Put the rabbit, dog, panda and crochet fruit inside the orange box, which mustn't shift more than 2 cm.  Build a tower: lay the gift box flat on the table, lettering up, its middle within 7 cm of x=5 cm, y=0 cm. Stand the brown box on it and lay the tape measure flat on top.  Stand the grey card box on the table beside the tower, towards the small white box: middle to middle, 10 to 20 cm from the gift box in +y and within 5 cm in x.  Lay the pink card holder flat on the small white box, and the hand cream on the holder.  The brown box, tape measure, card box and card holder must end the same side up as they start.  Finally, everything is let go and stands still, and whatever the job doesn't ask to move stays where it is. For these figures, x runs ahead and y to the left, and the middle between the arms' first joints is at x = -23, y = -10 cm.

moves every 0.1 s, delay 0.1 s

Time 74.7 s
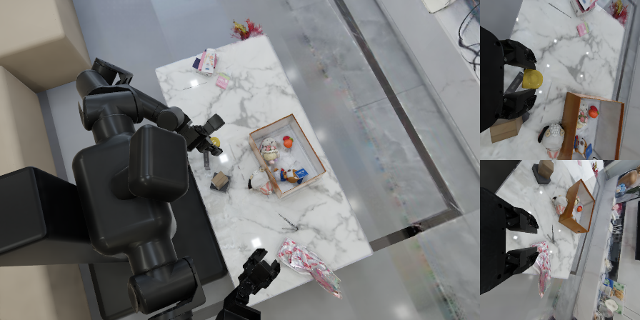C574 R529820253550571551572500430036e487708167 L477838361531592524557502418052e387751386

L516484430498509499500
L515488434498509498500
L514493439499508498500
L509503461499505499500e506517471
L504512482e500509480
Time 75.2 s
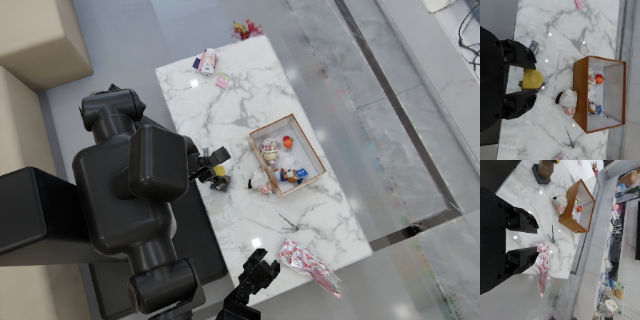C574 R529820253550571551572500430036e487708167 L482835333535592518546500411052e393763373

L499515498
L499513500
L499508500
L499503499
hold
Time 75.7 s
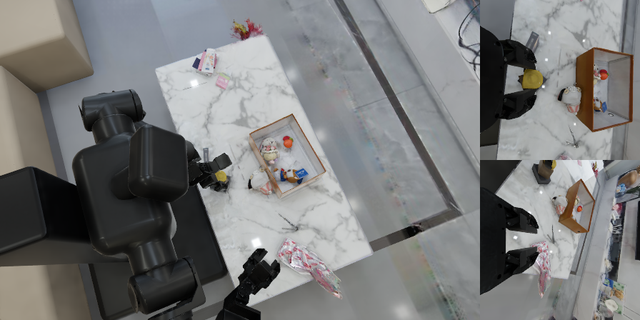C574 R529820253550571551572500430036e487708167 L483840331535592518546500411052e393765368

hold
hold
L500500500500501500515
L500500500500501500515
L499500500500500500512
L499499500500500500505
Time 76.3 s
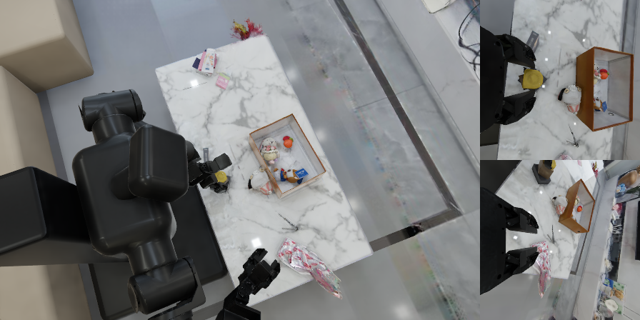C574 R529820253550571551572500430036e487708167 L483840331535592518545500411064e393765368

hold
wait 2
L502489500501502500500
L503479499502503500500
L517479495507512497500
L526485493512522496500
